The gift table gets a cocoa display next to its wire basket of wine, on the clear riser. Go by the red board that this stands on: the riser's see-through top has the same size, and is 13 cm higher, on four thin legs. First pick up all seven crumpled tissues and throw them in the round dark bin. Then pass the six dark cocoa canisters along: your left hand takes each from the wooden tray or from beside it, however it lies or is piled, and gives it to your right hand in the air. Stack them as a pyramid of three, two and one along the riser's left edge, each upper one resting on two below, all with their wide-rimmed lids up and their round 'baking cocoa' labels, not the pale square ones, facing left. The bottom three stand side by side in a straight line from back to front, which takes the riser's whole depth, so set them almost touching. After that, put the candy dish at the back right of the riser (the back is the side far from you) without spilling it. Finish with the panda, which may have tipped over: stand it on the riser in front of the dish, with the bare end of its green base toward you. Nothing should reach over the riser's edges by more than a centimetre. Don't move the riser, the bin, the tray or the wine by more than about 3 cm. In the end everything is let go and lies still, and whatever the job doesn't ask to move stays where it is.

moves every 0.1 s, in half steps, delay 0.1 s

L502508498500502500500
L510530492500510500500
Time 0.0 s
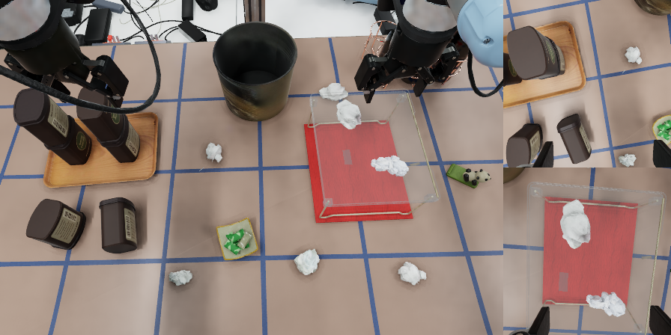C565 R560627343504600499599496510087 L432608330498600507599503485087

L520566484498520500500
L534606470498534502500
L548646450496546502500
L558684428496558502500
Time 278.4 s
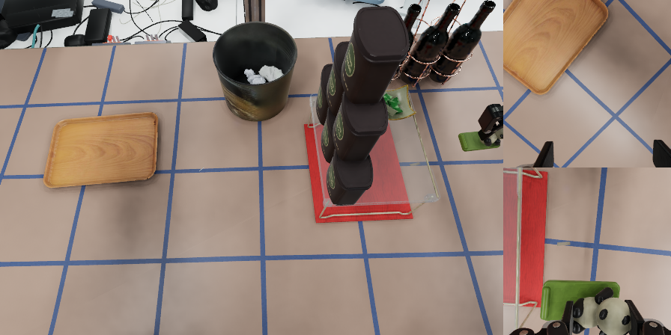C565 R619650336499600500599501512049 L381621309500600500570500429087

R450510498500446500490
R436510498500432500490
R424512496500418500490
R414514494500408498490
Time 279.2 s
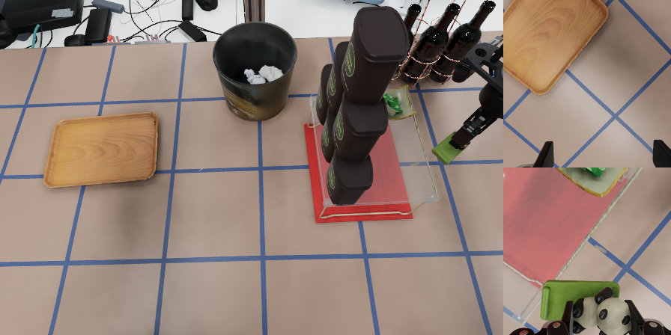C565 R601652335500600500570500571049 L381621309500600500570500429087

R400516484498390500490
R406516482498396500490
R412514480500402500490
R422512480500412500490
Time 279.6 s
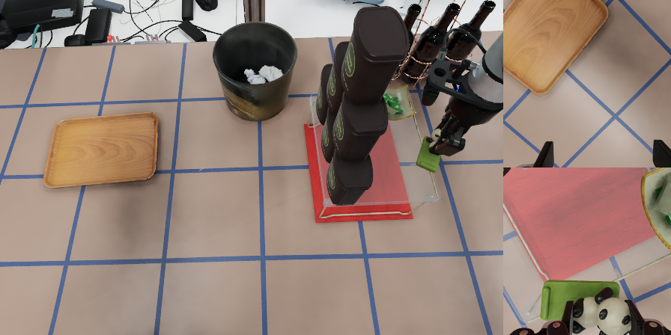C565 R590654334500600499537501593049 L381621309500600500570500429087

R432510482500422500490
R446510484500438500490
R460508488500454500490
R476506492500470500490
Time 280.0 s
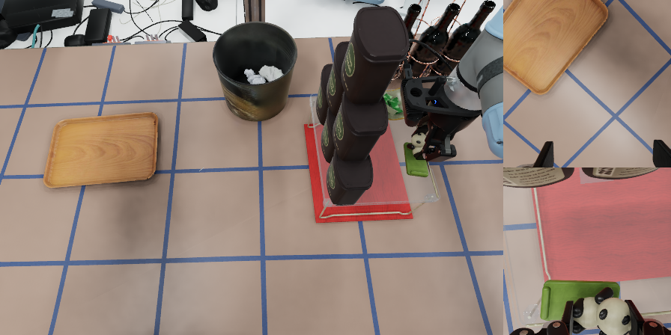C565 R581655332500600499501501600049 L381621309500600500570500429087

R486504494500484500490
R494502496500492500490
R496502498
hold
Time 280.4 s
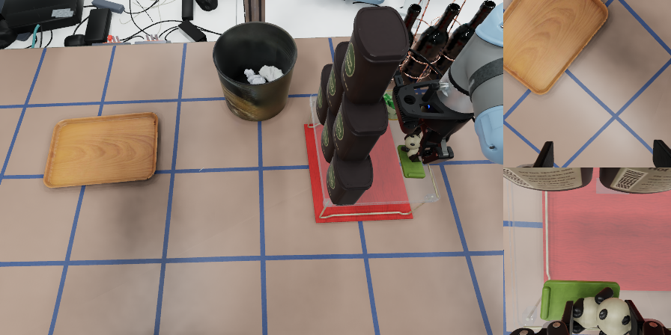C565 R579655331500600499495501600049 L381621309500600500570500429087

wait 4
R502514498
R502526498
R502526498
R502528498500498500490
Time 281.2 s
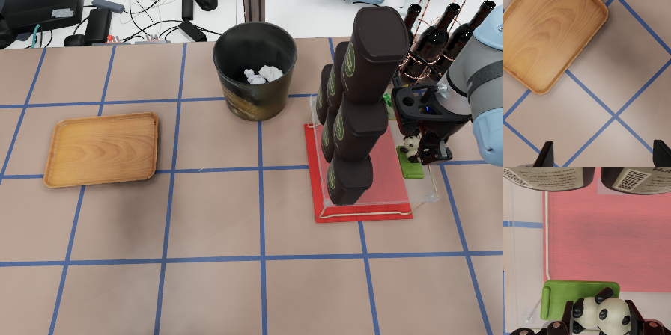C565 R579657331500600499494501600049 L381621309500600500570500429087

R502528500
R502526500
R502526500
R502522500
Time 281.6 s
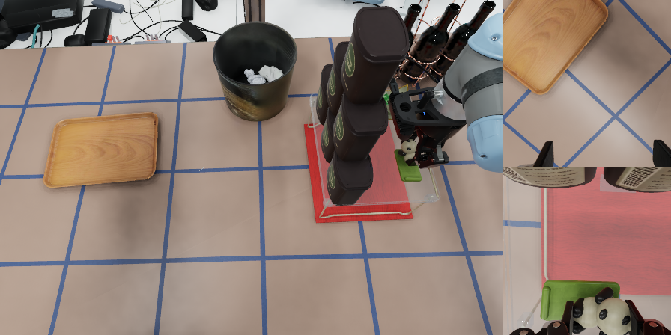C565 R579660331500600500493500600049 L381621309500600500570500429087

R502518500
R500512500
R500508500
R500506500500500502525
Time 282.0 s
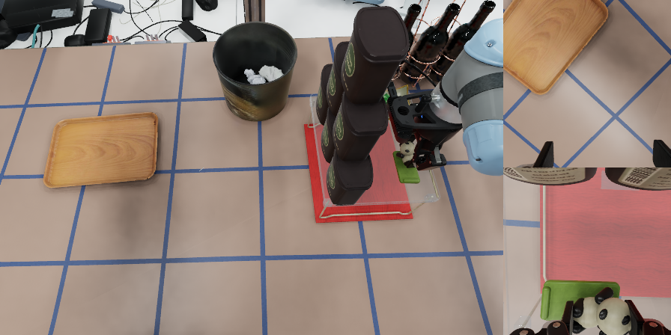C565 R579662331500600500493500600049 L381621309500600500570500429087

R500504500500500502526
R500504500500500502525
R502502500500500500526
R502502500500500500523
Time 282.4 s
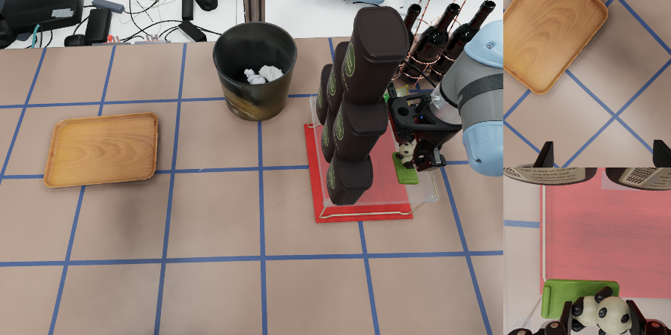C565 R579662331500600500493500600060 L381621309500600500570500429087

R502502500500500500506
R502490500
R502478500
R502476500
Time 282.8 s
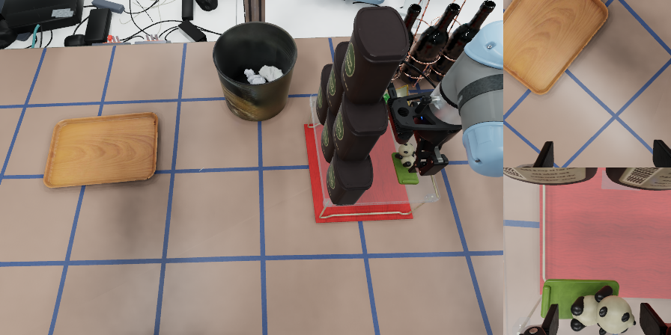C565 R579662330500600500493500600074 L381621309500600500570500429087

R502466502
R500462502
R500456502
R500454502
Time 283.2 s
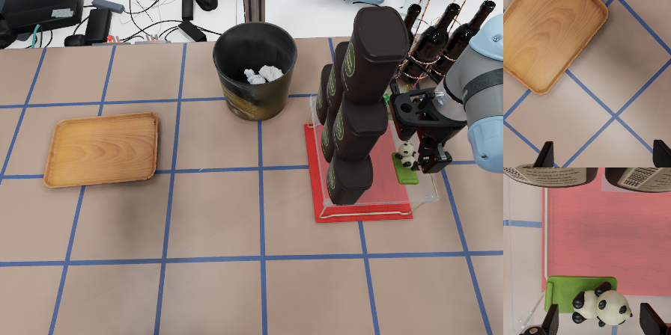C565 R579658331500600500493500600074 L381621309500600500570500429087

R500450502
R500450502
R500448500
R500448500
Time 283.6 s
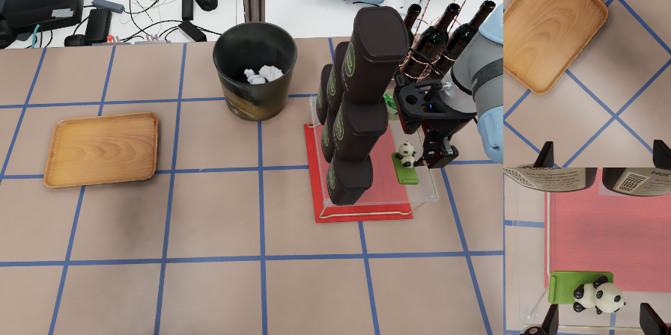C565 R579653331500600500493500600074 L381621309500600500570500429087

R500448500
R500450500
R500462500
R500474500
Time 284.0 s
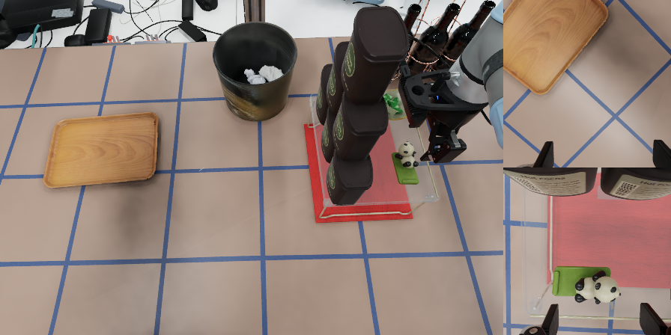C565 R579647331500600500493500600074 L381621309500600500570500429087

R500484502
R502492502
R502496502
hold
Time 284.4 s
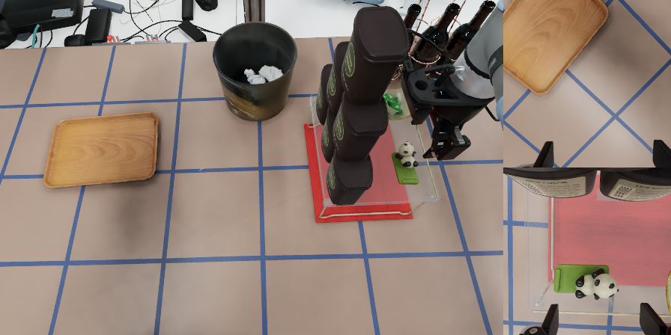C565 R579645331500600500493500600074 L381621309500600500570500429087

hold
hold
hold
hold
